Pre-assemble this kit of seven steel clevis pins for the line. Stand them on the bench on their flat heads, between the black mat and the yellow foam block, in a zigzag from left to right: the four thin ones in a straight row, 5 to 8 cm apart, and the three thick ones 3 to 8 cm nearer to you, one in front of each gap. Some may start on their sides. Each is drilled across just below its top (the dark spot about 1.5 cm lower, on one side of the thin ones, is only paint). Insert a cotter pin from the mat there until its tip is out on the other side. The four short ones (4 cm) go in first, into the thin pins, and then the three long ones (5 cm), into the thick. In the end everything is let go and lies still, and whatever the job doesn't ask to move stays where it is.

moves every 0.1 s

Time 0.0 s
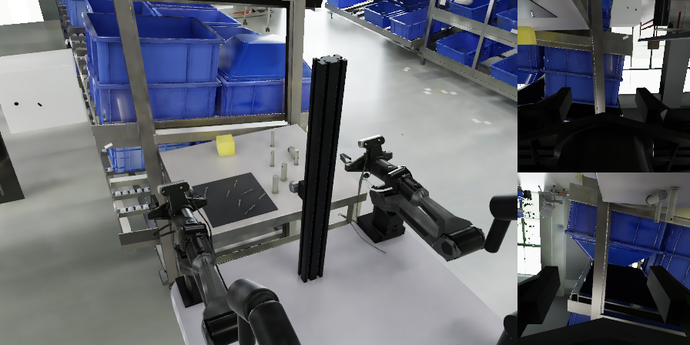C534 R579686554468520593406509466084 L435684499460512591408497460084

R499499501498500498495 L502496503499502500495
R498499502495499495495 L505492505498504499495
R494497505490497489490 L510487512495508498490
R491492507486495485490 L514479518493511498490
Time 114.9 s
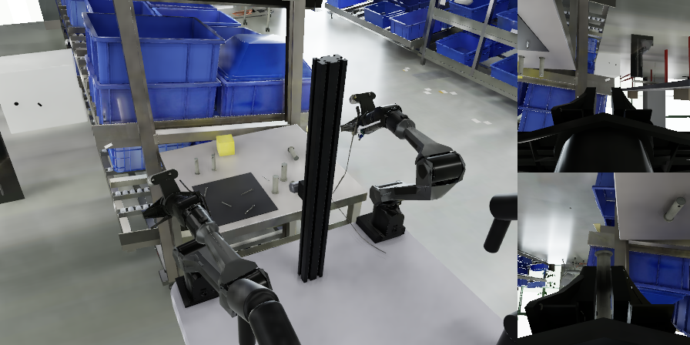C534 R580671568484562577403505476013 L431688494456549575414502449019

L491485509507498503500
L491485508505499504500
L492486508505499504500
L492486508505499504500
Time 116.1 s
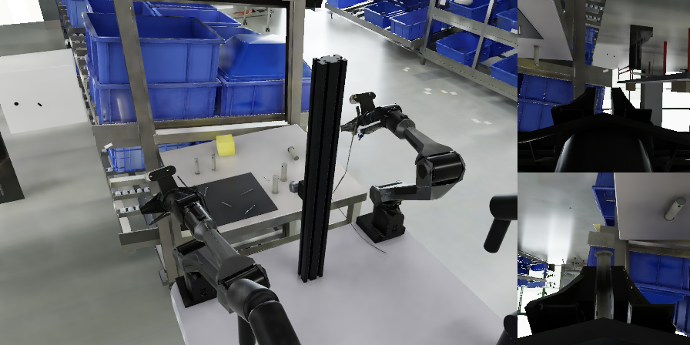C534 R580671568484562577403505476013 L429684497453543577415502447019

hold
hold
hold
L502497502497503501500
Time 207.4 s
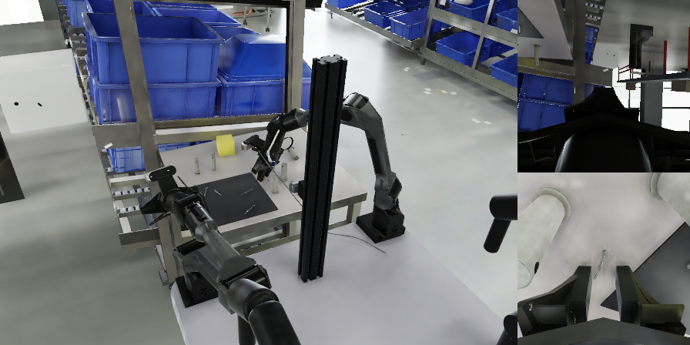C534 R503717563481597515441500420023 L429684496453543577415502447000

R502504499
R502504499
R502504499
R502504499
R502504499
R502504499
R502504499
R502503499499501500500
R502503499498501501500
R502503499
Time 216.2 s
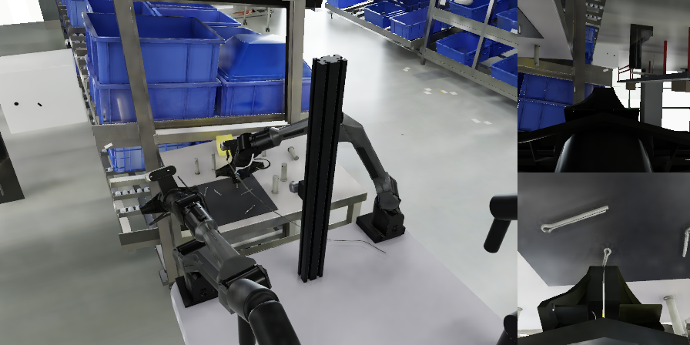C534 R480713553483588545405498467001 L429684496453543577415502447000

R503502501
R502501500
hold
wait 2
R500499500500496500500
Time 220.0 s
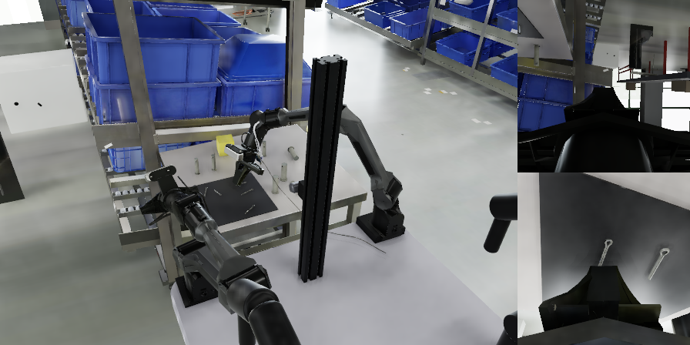C534 R479714549464589472565503424000 L429684496453543577415502447000

R498498498
R499498499
hold
hold
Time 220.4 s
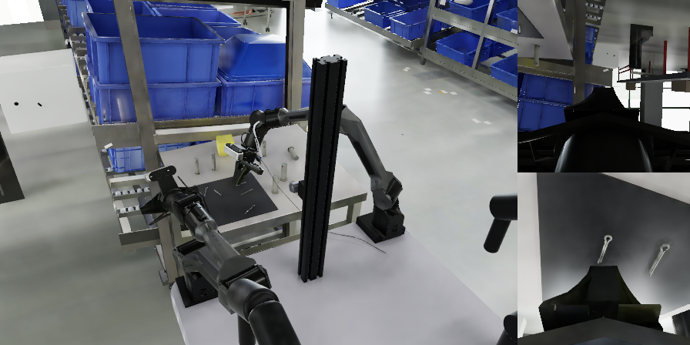C534 R479714549463588471565502424000 L429684496453543577415502447000

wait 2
R500500500500500500514
R500500500500500500514
R500500500500500500508
hold
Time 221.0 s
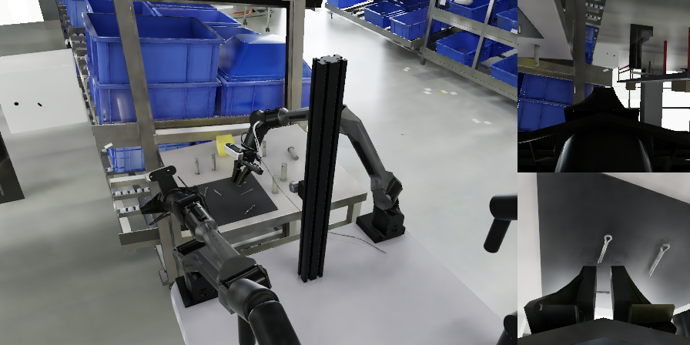C534 R479714549463588471565502424013 L429684496453543577415502447000

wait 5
R500499500
R500495500500501499500
R500491500
R500490498500507496500
R501490497501512492500
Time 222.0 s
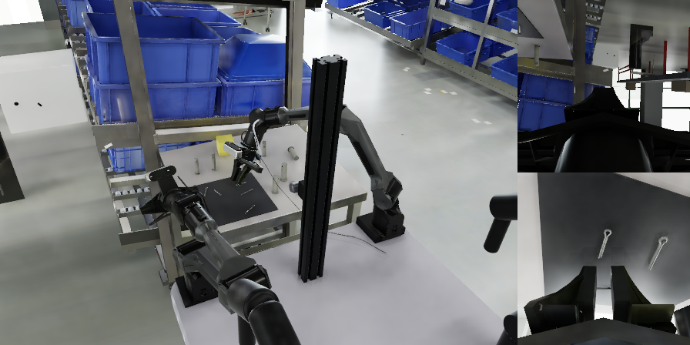C534 R479712549464589471562500421013 L429684496453543577415502447000

R500493496502520488500
R498495494504525486500
R496497495505531486509
R494498497507535487509
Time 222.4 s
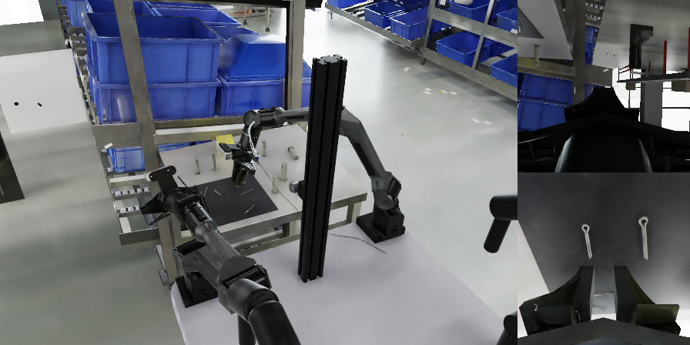C534 R478712547473595482537493407019 L429684496453543577415502447000

R491496500509538491500
R489493502510539494500
R486491503511539499500
R482487505513539503500
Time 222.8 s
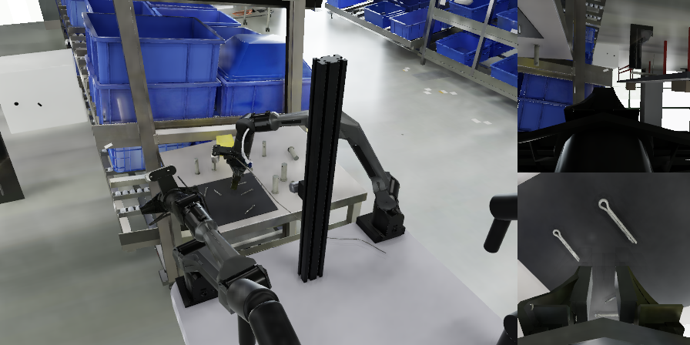C534 R477713545481598499494497400021 L429684496453543577415502447000

R479487505513538508500
R476485506514538511500
R473486504513536515500
R471486502513534518500
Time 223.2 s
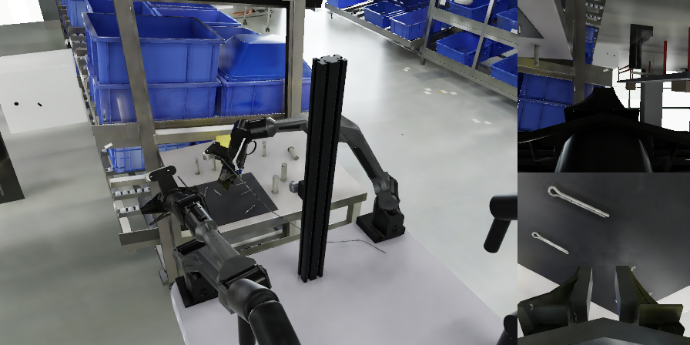C534 R473711543480597515456505410021 L429684496453543577415502447000

R470488500511528520500
R471489499510523520500
R476491501509516517500
R480492502508510513500
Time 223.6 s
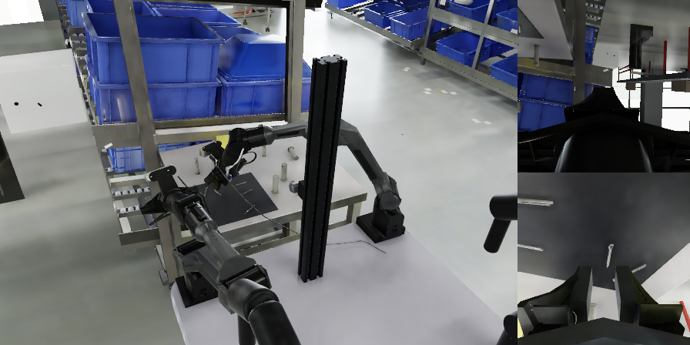C534 R467709540472591530427500431022 L429684496453543577415502447000

R485492505508503509500
R488492506508499506500
R489491507508496505500
R490492507508496505500
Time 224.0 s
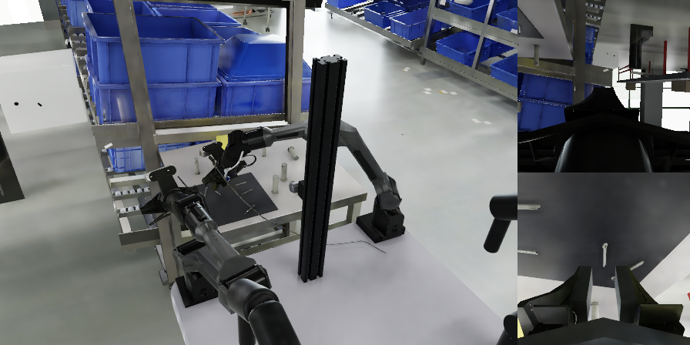C534 R466710540471590531424498435022 L429684496453543577415502447000

R490492507508496504500
R490491507508495504500
R492492506507496503500
R494494505505497503500
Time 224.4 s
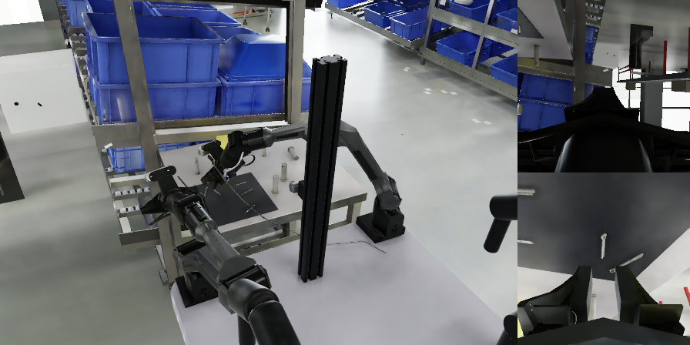C534 R464708542468588535426499433022 L429684496453543577415502447000

R497496503503498501500
R499497502
R500497501
R500498501
R500498501
R500498501
R500498501
R500498501
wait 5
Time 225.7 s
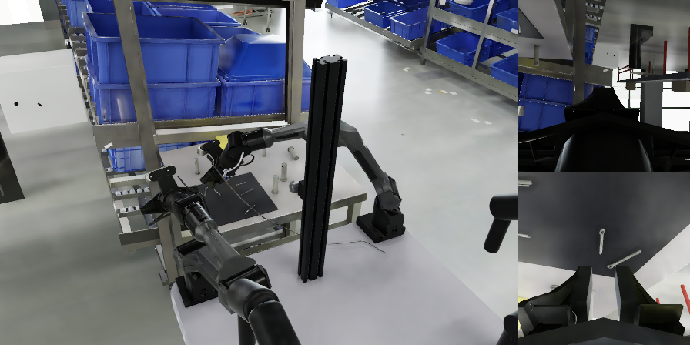C534 R463708542466587536427500432022 L429684496453543577415502447000

hold
R501502500
R500504500
R500510500
R500515500
R500519500
R500522500
R500521500
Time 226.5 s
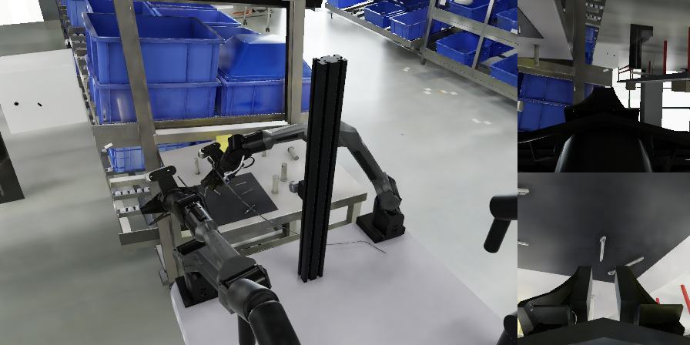C534 R463711542466587536427500432022 L429684496453543577415502447000

R500519500
R500516499
R500514499
R501512499
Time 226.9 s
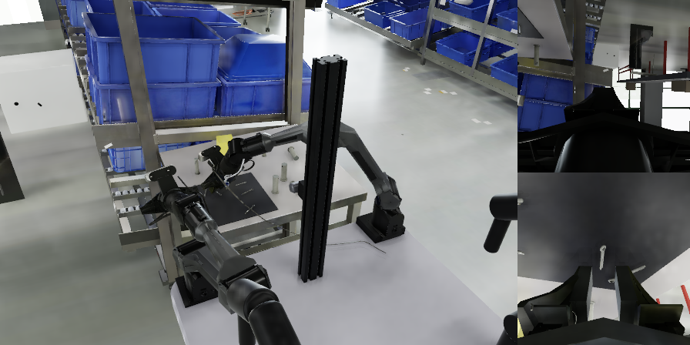C534 R463713542466587536427500432022 L429684496453543577415502447000

R501510499
R501509499
R500509499
R500509499
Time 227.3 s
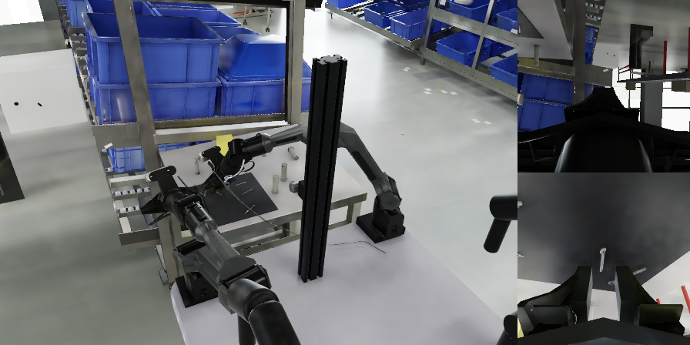C534 R463714542466587536427500432022 L429684496453543577415502447000

R501508499
R501505500
hold
hold
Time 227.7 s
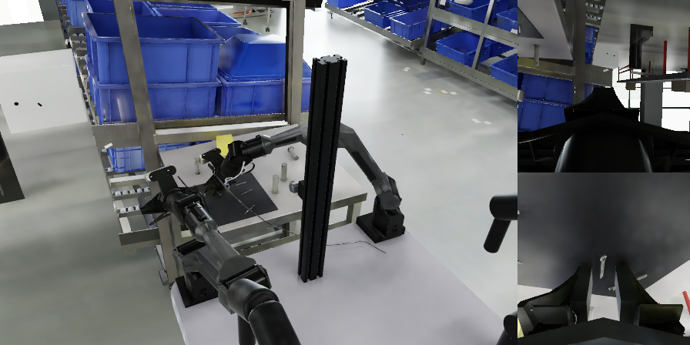C534 R463716542466587536427500432022 L429684496453543577415502447000

hold
R500501500
R500502500
R500503500
R500504500
R500503500
R501503500
R501503500
R501503500
R501504500
R501503500
R501503500
R501503500
R501503500
R501503500
R501503500
R501502500
R501502500
R501502500
R501502500
R501502500
R501502500
R501502500
R501502500501501499500
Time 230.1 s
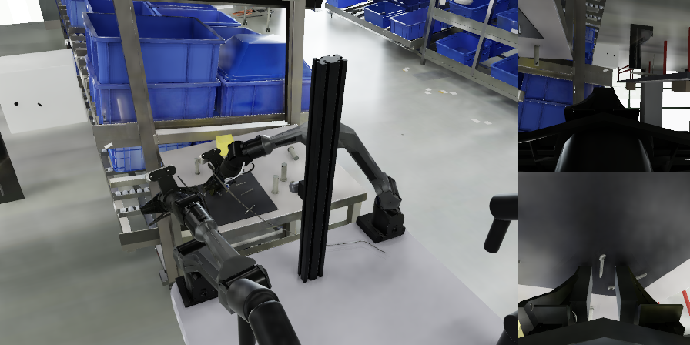C534 R463716542466587536427500432022 L429684496453543577415502447000

R501502500
R501502500
R501502499
R501502499
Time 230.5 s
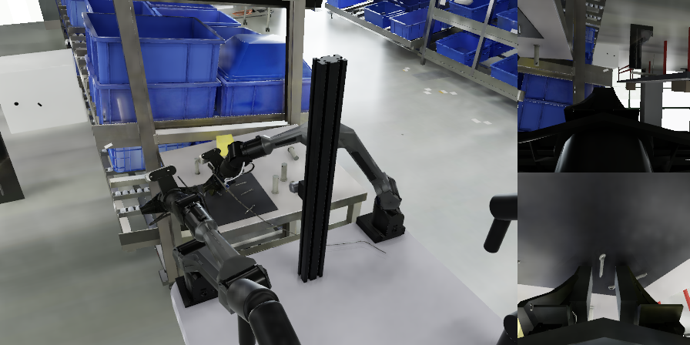C534 R463716542466586537427500432022 L429684496453543577415502447000

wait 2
R501502499
hold
R501502499500500499495
R501502499500500499495
R501502499500500499490
R501501499500500499491
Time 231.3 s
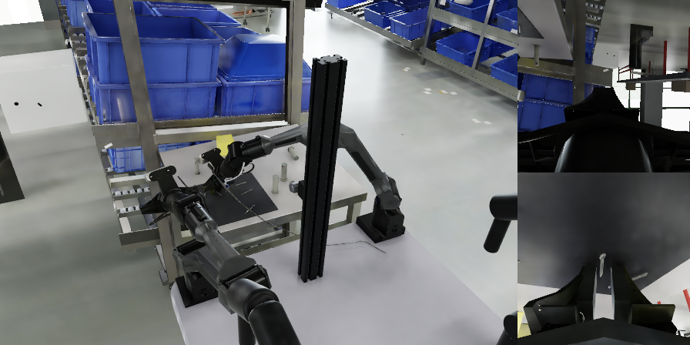C534 R463716542465586537427500432012 L429684496453543577415502447000

R502502499500500499493
R502502499500500498495
R502501499500500498495
R503502500
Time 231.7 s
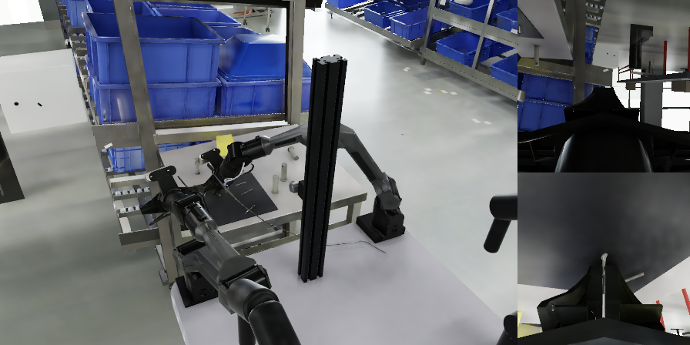C534 R462716542465586537427500432001 L429684496453543577415502447000

R503502500
R503501500
R503501500
R502500500500500499505
hold
R501497500
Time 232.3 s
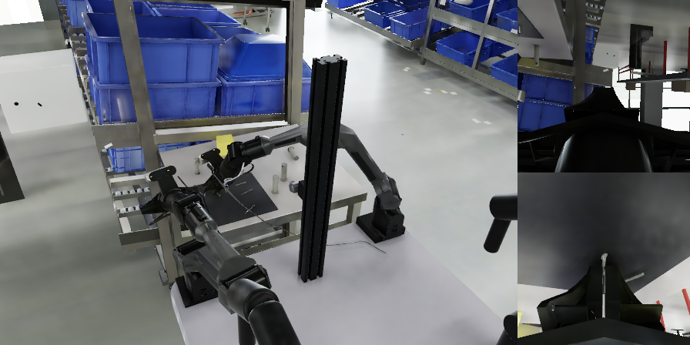C534 R462716542465586537427500432001 L429684496453543577415502447000

R501494500
R501492500
R500491500
R499491500
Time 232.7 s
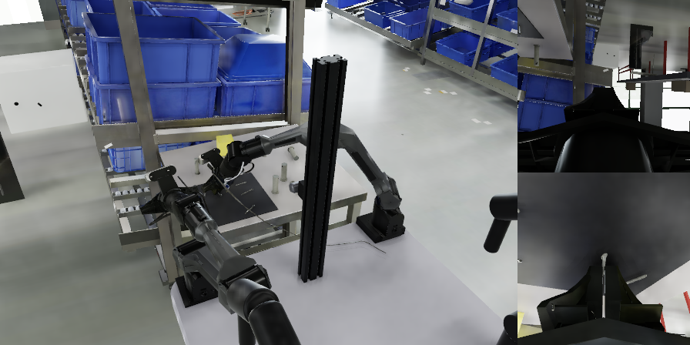C534 R463715542467587537427502432001 L429684496453543577415502447000

R498491500
R498491500
R497491500
R497491500
R497491500
R497491500
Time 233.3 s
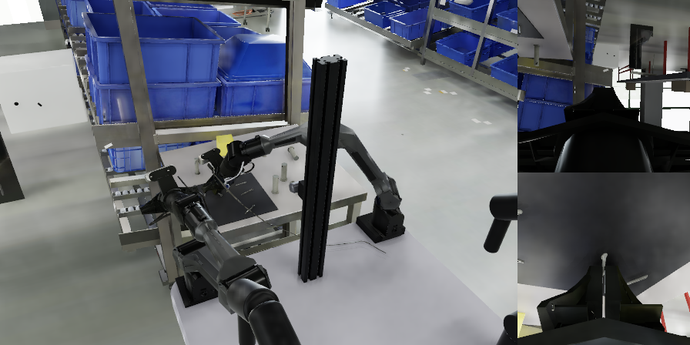C534 R464715542468587537427502432001 L429684496453543577415502447000

R497492500
R498493500
R498493500
R498493500
R497494500
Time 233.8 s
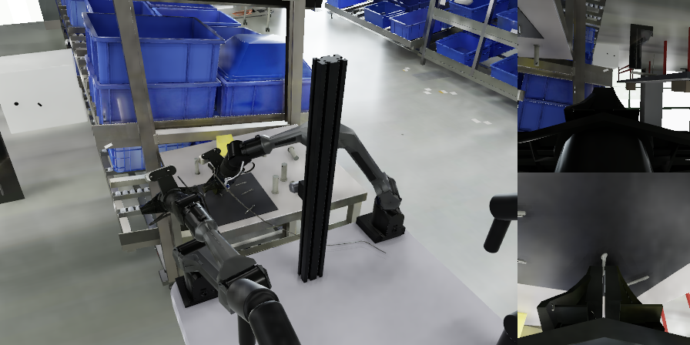C534 R464715542469588537427502432001 L429684496453543577415502447000

R497494500
R497495500
R497496500
R498497500
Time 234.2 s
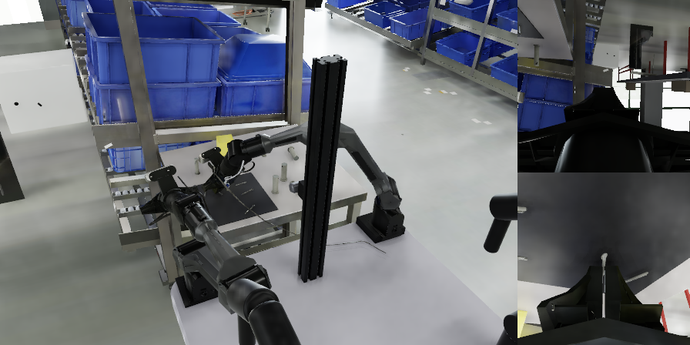C534 R464714542468587537427502432001 L429684496453543577415502447000

R498498500
R498499500
R498500500
hold
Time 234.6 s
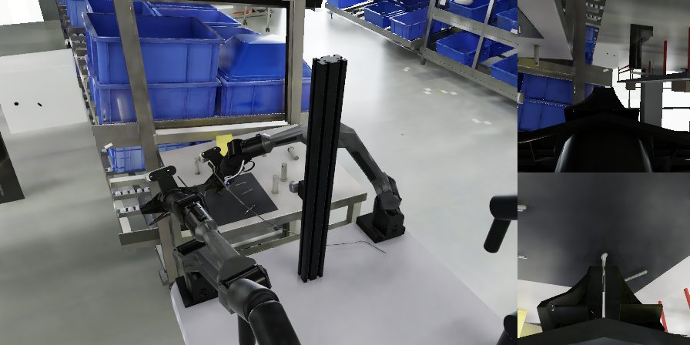C534 R464714542468587537427502432001 L429684496453543577415502447000

hold
hold
hold
hold
R500499500500497500500
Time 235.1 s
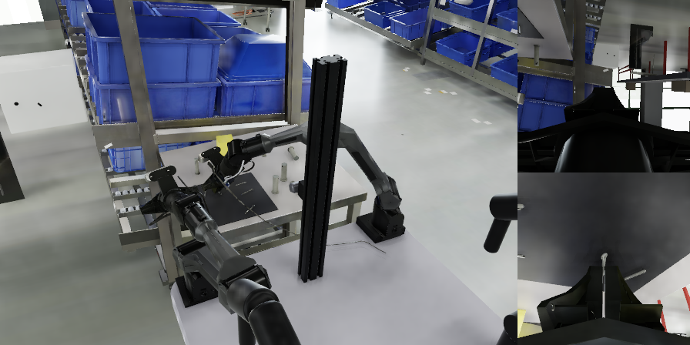C534 R463714542467587537427501432001 L429684496453543577415502447000

R501498499500493500500
R503498497500485500500
R505498496499479500500
R505499496499475500500
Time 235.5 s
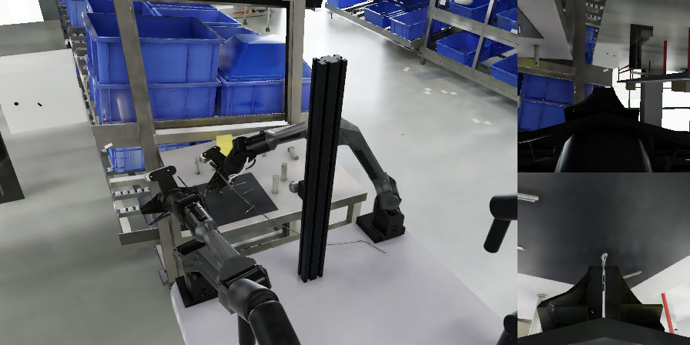C534 R464713541461587531440501420001 L429684496453543577415502447000

R504500495500474500500
R503501494500474500500
R502502494500475501500
R501501494499477501500
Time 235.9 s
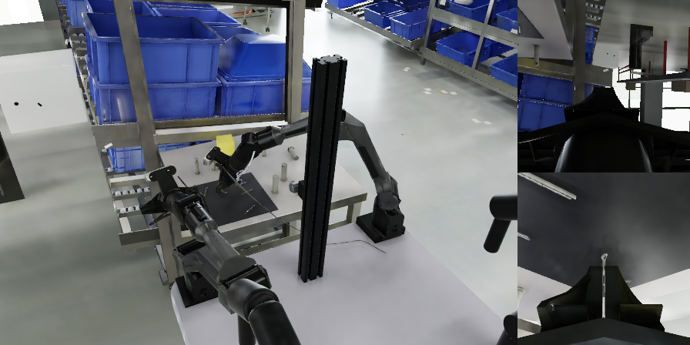C534 R466713540456587520463503407001 L429684496453543577415502447000

R500501494499479502500
R500500494499479502500
R500500494498479502500
R500500494498479502500
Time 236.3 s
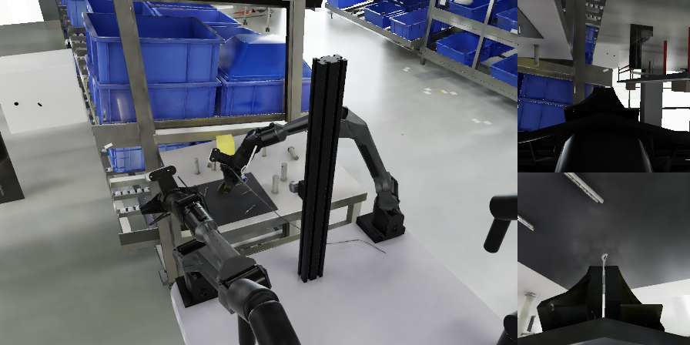C534 R466713539453588509489504401002 L429684496453543577415502447000

R501500493497479502500
R503501491497477501500
R503502490497476500500
R503501489497474500500
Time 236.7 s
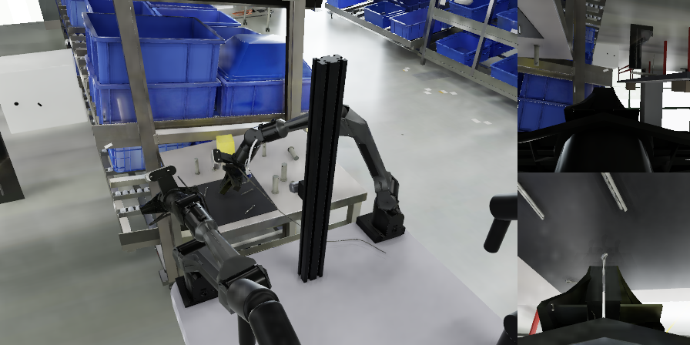C534 R467713538452587497517506402002 L429684496453543577415502447000

R502501488496472500500
R502503487495471499500
R503504485494470499500
R504504484493473499500
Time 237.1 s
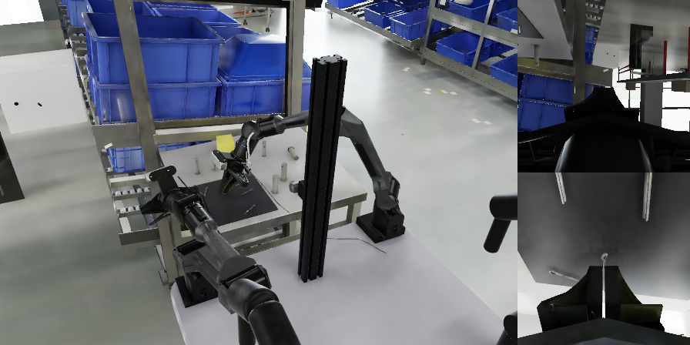C534 R468712536457588482552508415002 L429684496453543577415502447000

R505504483492475499500
R503505484492482499500
R502505485491489499500
R501504486491495500500
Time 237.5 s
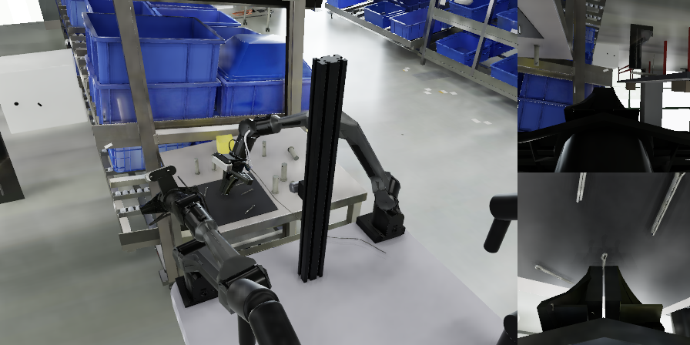C534 R469713536462589474568509428002 L429684496453543577415502447000

R501503486490498499500
R500502486490500499500
R500502486490501499500
R500502487490501499500
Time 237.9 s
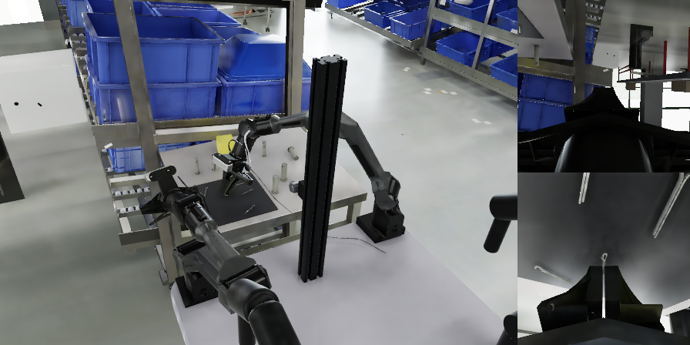C534 R469714536462588473569509428001 L429684496453543577415502447000

R500502487490501499500
R500501488492501499500
R499499491494501500500
R499499494496501500500
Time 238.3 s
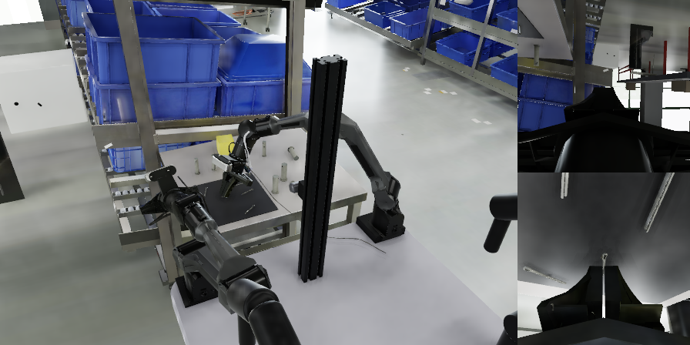C534 R469714533462587469569504427001 L429684496453543577415502447000

R500499497
hold
hold
hold
hold
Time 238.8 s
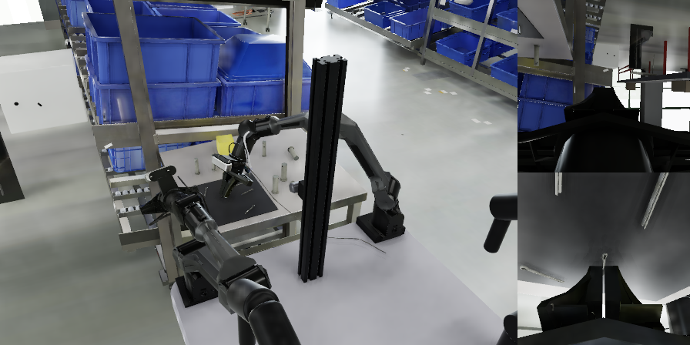C534 R469714532462586467568502427001 L429684496453543577415502447000

R500500500500500500514
R500500500500500500513
R500500500500500500507
hold
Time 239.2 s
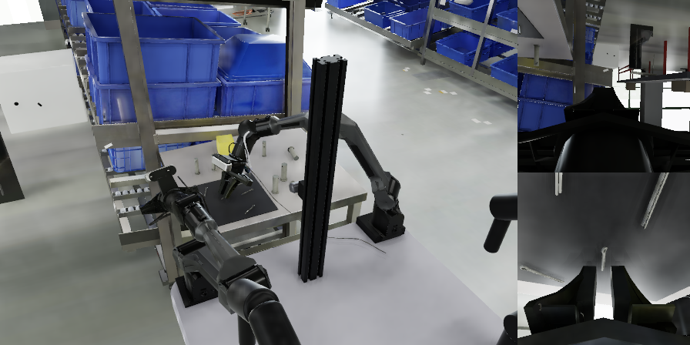C534 R469714533462586467568502427013 L429684496453543577415502447000

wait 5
R500499500
R500494501 L500499501
R500489501 L501498502499501500500
R503483510502506499500 L504493508496506500516
R505478518503511497500 L507487513493510500516
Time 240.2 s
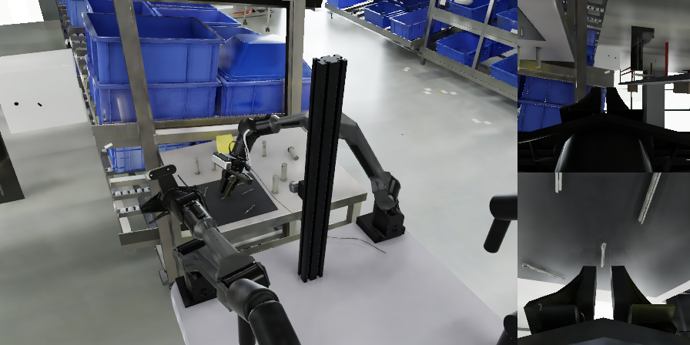C534 R469712533462587467566501425013 L429683498456545577413501450010

R510477534505521496500 L513483524488517501509
R513479545507528495500 L517483531484522502500
R518484556508535496522 L523489539482528503500
R521491561509539497522 L527494544481531503500
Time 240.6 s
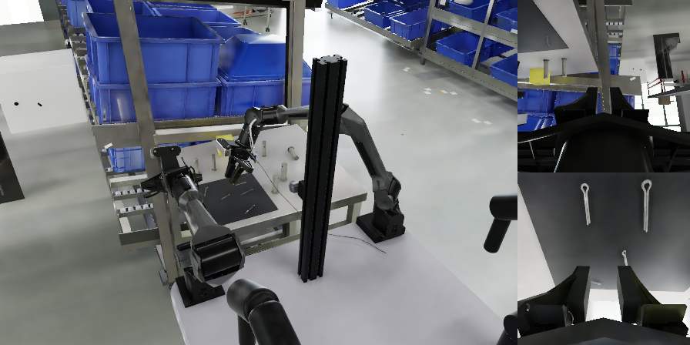C534 R475706546462591483541500409030 L435679508474559577404492474015

R522494564509540500511 L534501547482534502500
R523494565510540502500 L538505548484536501500
R524492564510539505500 L542509548486537501500
R525489562511538507500 L546511547488537500500
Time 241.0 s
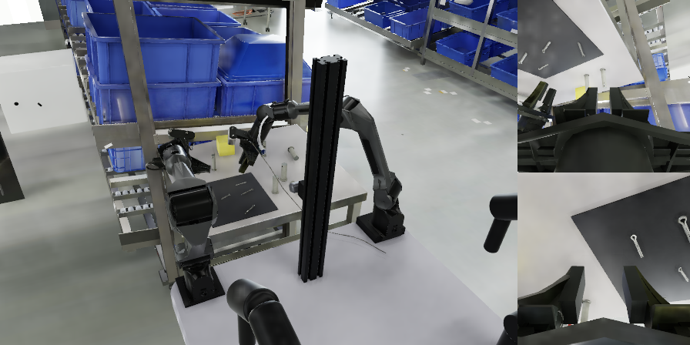C534 R483706563461592504503505400036 L444682523498572569401488510015

R525486560511535510500 L551514546490538499500
R525483558512534511500 L554515543492538498500
R524480554512531513500 L559517540494539496500
R524478552512530515500 L563519537495539495500
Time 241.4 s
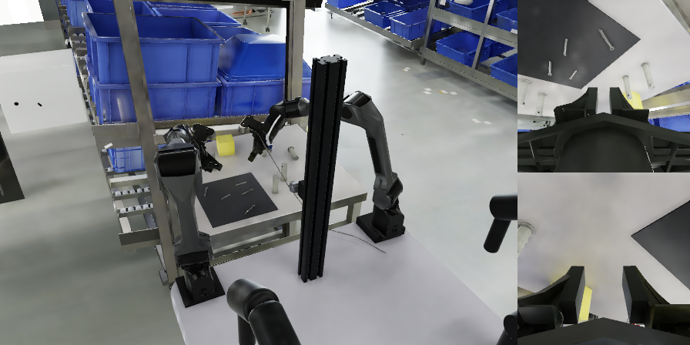C534 R495703580462588527457509410036 L461693542526581552417492555015

R523478548512527517500 L567520532497538493500
R523479546512526519500 L569520528498537492500
R519482538511521519500 L564515519500532491500
R514484532511517519500 L558509512501528490500
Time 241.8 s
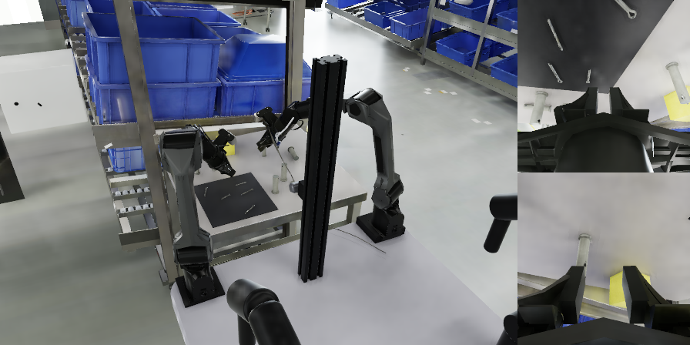C534 R506701591461581544429505430036 L478707554545582536441496581015

R506487523510510516500 L545497502501520490500
R500489517509505513500 L534488497501514491500
R495488512509500509500 L525479491501509492500
R492487509509497506500 L520475489500507492500
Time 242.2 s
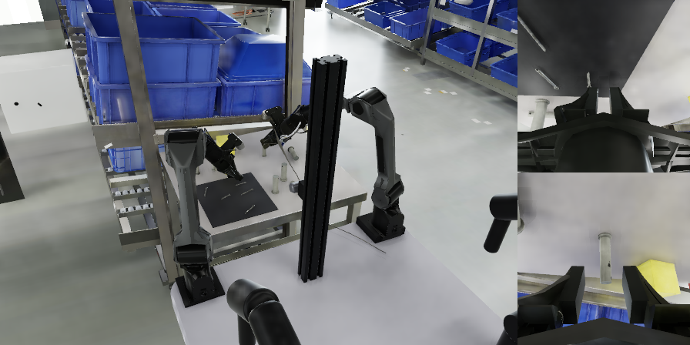C534 R510702594460576551421499439036 L484712557550581531451497587015

R490486507508495505500 L518473487500506492500
R489487506508494504500 L517473487500505492500
R489487506508494504500 L517473487500504493500
R489487506508495503500 L517473487500504493500
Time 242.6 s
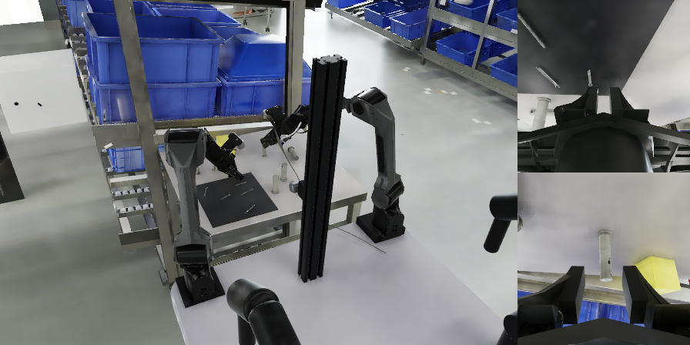C534 R510701595459575552421499439036 L486711557552580531452497588015

R491489505508495503500 L515475487500504494500
R493492504506496502500 L511482489500504495500
R494494502503498502500 L507490492499503497500
R497497500 L504497495
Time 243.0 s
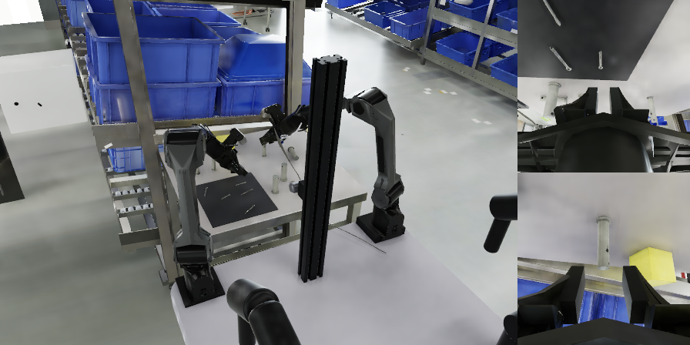C534 R508699596456571554423501436036 L488705555556577530454499589015

L501500497
hold
hold
hold
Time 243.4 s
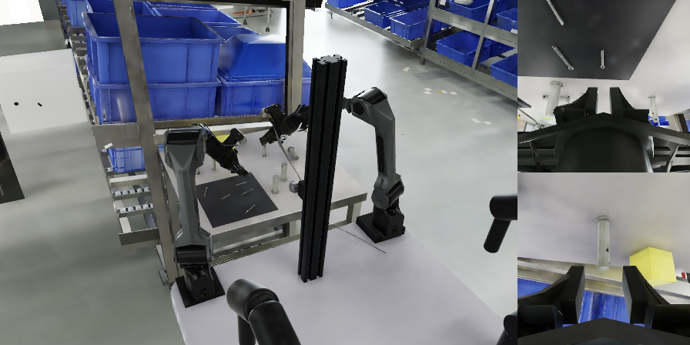C534 R508699596456571554423501436036 L489705554556577529455500589015

R498503501 L500503500
R498506503 L500505500
R496514506 L500510500
R495524508500501499500 L500515500
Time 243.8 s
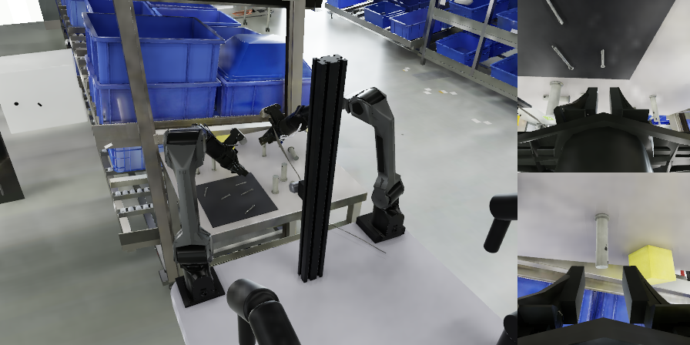C534 R507700597455570555423501436036 L489705554557577529455499589015

R494532509 L499521500
R493533508499500499500 L498525501
R493529505 L498526501
R495524504 L497525501
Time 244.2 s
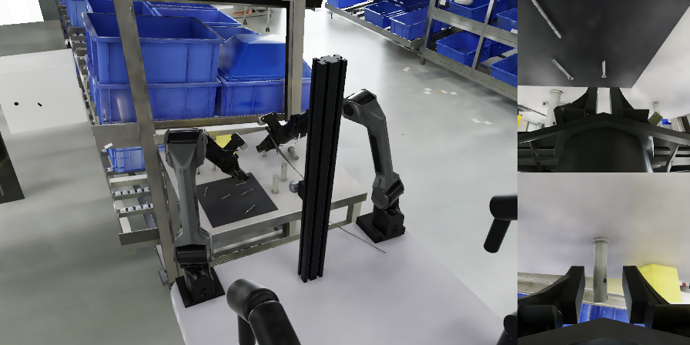C534 R505709599454570554424501435036 L489710554557577529456499590015

R498517504 L497522500
R500512504 L497519500
R502508504 L497515500
R504506504 L497513500
